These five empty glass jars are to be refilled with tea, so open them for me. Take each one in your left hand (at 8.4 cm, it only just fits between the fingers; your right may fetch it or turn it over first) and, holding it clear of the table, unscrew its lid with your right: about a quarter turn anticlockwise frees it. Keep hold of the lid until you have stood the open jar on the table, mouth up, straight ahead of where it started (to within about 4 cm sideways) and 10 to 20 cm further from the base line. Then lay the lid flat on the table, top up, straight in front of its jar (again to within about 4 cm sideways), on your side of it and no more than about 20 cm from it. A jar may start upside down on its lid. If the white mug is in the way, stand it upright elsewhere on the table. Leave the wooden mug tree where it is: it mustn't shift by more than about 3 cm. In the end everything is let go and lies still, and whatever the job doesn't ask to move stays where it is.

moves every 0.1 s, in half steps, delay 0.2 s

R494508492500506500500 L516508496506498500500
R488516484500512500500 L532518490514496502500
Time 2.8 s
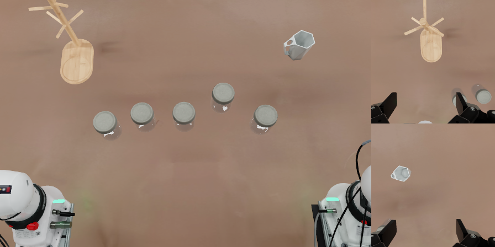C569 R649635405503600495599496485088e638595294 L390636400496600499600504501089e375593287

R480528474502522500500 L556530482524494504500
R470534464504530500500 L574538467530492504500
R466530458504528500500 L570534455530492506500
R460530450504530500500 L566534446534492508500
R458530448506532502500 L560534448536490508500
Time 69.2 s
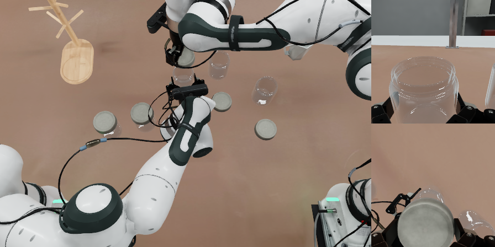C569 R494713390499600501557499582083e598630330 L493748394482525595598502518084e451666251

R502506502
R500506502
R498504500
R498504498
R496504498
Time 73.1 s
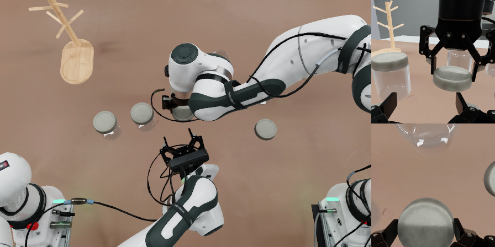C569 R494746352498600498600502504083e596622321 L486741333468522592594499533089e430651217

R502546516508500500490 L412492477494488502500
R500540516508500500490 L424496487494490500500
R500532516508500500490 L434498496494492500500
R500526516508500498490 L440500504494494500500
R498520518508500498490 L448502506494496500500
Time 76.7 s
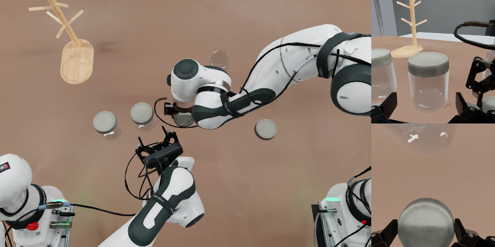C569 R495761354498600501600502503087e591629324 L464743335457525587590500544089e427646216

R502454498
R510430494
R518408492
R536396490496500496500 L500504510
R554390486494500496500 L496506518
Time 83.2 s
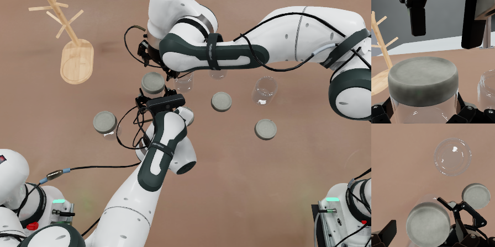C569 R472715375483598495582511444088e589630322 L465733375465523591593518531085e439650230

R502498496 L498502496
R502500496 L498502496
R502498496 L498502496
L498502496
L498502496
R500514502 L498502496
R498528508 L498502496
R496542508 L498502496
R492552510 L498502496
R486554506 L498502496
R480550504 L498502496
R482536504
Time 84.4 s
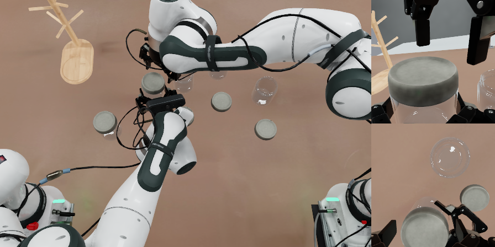C569 R473720375485599493582509443088e588631323 L465733375465523591593518531085e439650230

R480522500
R480510496506498502500 L496502498
R484504500506498502500 L496502498
R484500498506500502500
R486500498
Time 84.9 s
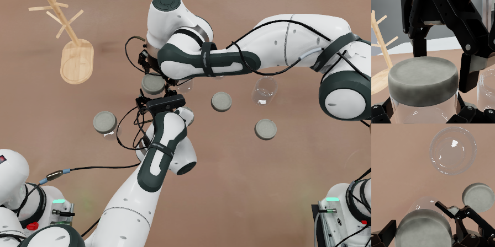C569 R471725373485599492582508444088e586634323 L465733374465524591593518531085e439650230

R488500498
R488498496
R488498496
R488496496
R492498500
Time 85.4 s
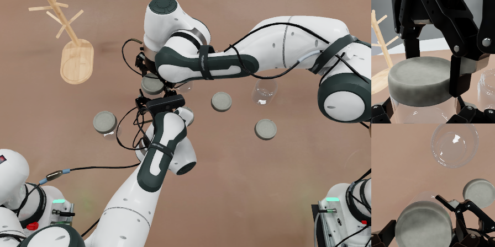C569 R469725371485599492583509445088e585634322 L465733374465524591593518531085e439650230

R494498504
R498498508
R500500510
R500500510
R500500510
R500500508
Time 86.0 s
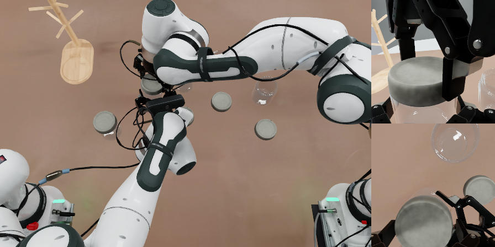C569 R468725369484599492583509445088e585634322 L464733374465524590593518532085e439650230

hold
hold
hold
R504502496
R504502496
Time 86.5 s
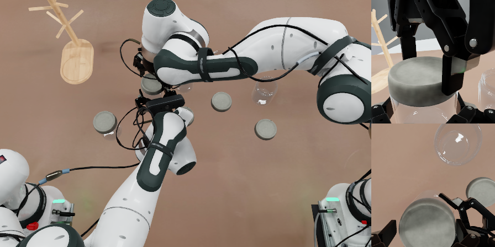C569 R467724371484599495582510444088e585634322 L464733374465524590593518532085e439650230

R504500498
R504498498
R504496500
R504496500
R502496500
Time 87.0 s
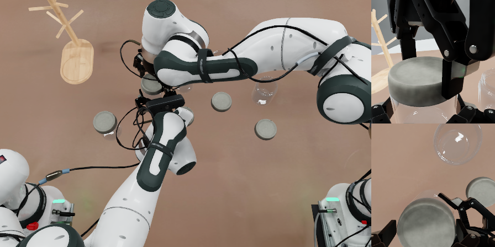C569 R467725370484599495582510444088e585634322 L464733374465524590593518532085e439650230

hold
hold
hold
hold
R500502500498500500460
R500502500498500500460
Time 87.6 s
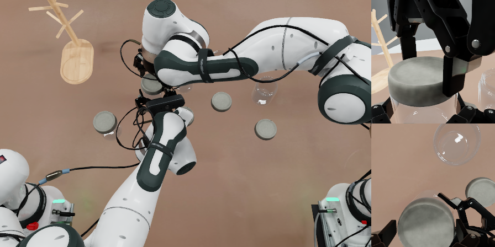C569 R468724370484599495582511444088e585633321 L464733374465524590593518532085e439650230

R500502500498500500460
R500502500498500500460
R500502500504472502460
R500502500508442504460
R500502500514404506490
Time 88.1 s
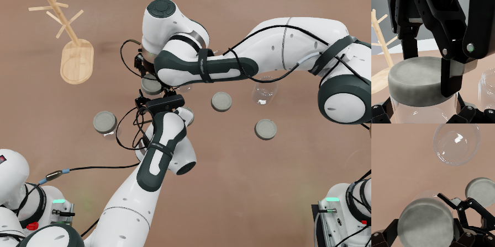C569 R468724370484599495582510444082e585633321 L464733374465524590593518532085e439650230

R500502500518378506490
R500504500520362508490
R502504500520358508490
R502504500520360506490
R502506500520362506490
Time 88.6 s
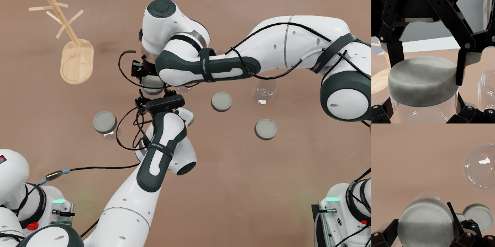C569 R468724370484599496599516503082e586634323 L465733374465524590593518532085e439650230

R502506500520362506490
R502506502518360506490 L498500504
R502506502516378504490 L498500504
R502508504512396502490 L496500504
R504496504506434500490 L496500504
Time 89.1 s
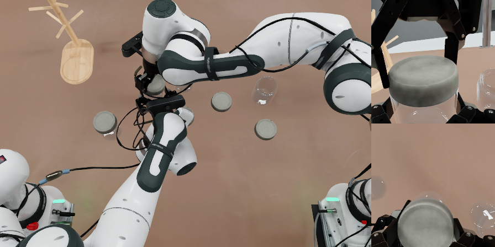C569 R468724370483598497559513580082e588635326 L465733374465524591593517531085e439650230

R506484506502462500490 L496500504
R510474508498482500490 L496500504
R512464510496490500490 L496500504
R524460518496500498490 L496510502
R536458524496508496490 L496518500
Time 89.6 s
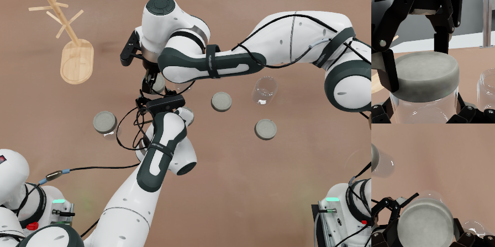C569 R468722370483598496530509595082e589636327 L465733374465524590593517531085e439650230

R554454536496522494490 L492526508502502498490
R560452540494534496490 L492532514504502494490
R558454530494536496490 L486530538508502484490
R554462518494532496490 L482526556510504478490
R544472506494524496490 L482520558510504478490
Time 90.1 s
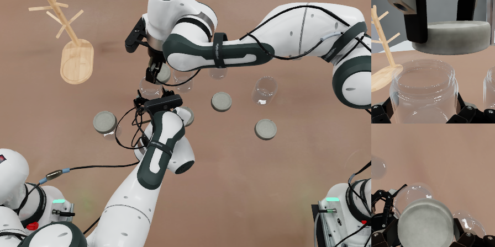C569 R474715377484599498540508591082e592633328 L462736375464525590593517533085e440651231

R532480498494516498490 L486524550510504482490
R522486494494510498490 L496524538510504486490
R516490494494508500490 L506526524508504488490
R512492494494506500490 L512526516508504490490
R512492494494506500490 L514526512506504490490
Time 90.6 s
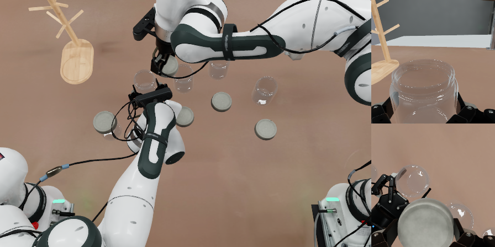C569 R480711380486599500552508585082e596629327 L456741384466525591594506534085e444658234

R510492494494504500490 L516522510504504492490
R508490492 L518524508504504494490
R508490492 L520524506502504494490
R506490490 L522528504502504494490
R506492490 L522530504502502494490
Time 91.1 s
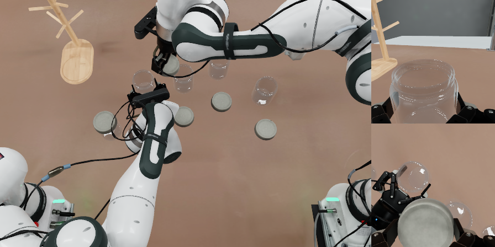C569 R480711381486599499554508584082e597628327 L455744386467524591594504533085e445662234

R506492490 L522524504502502494490
R506492494 L522518504502502494490
R506494496 L520514504504502494490
R504498498 L520510504504502494490
L520510504502502494490
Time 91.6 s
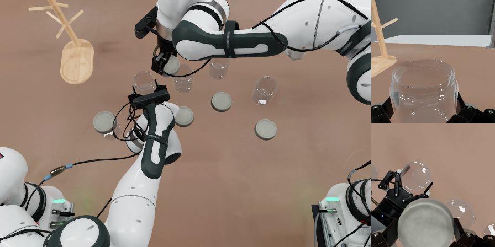C569 R481710380486599498555510583082e597628327 L455747386468524591594504533085e445664235

L520510502502502494490
L518510502
L510508502
L504504502
hold
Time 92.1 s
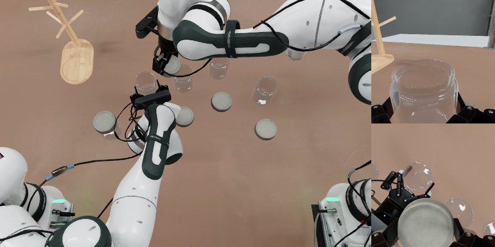C569 R482710380486599497555510583082e597627327 L457747386469524592595501532085e445665235

hold
hold
hold
L496500496500500500514
L494500494
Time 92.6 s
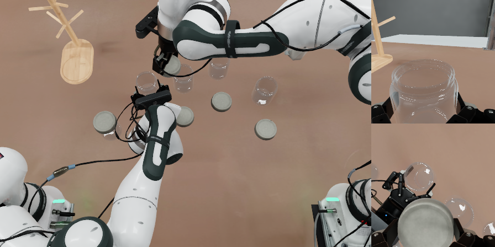C569 R482710380486599497555510583082e597627327 L458748386469524592595501532085e445667235

R496504496500506500490 L492498482
R492508490500514500490 L490494468
R488516478500526498490 L498490450
R486522468500538496490 L504484432
R482528456500548494490 L509480420
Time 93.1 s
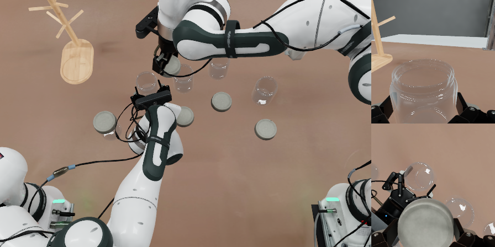C569 R481710379486599497556511582082e597627327 L458748386469524592595500531089e445667234

R482528450500552494490 L511478414
R482528448500556494490 L509482406496496502500
R484526450500558494490 L505486402492494502500
R486524456500554494490 L503492394490492502500
R488522460500550494490 L501496388490492502500
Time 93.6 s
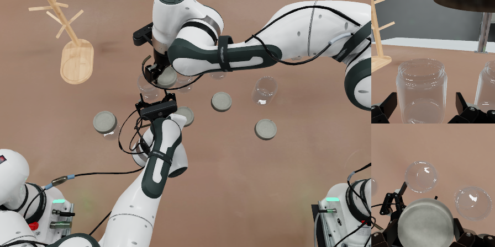C569 R478716371488599498577510563082e594627324 L465744376472520594596499529089e440665226

R490518466500544496490 L499498392490494504500
R490518468502542496490 L495498388490494504500
R490518468502540496490 L489496388490492506500
R488518466502540496490 L485496384492490506500
R488518464500540496490 L465496386492488506500e448440466
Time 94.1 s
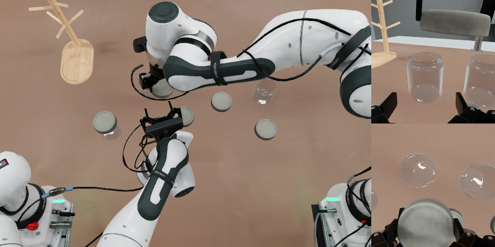C569 R476720365491600500591508540082e591626321 L469743360472521594595497530089e434659219

R486518462500542496490 L447496390490484506500e446440468
R486518464500542496490 L433494398490482506500
R486520464502540496490 L413494409490482508500
R486520464502540496490 L399496419490480508500
R486522464502540498490 L389496425490478506500
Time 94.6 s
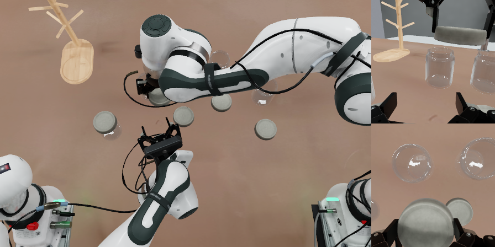C569 R474724359495600500598505518082e588626318 L466743343466521592593496536089e426654212

R488516472500530498490 L410498443490482506500
R488516472500530498490 L410498443490482504500
R488518472500534498490 L406498439490482504500
R486522468500538496490 L396498433490480502500
R474546464500538496490 L394498439492482502500
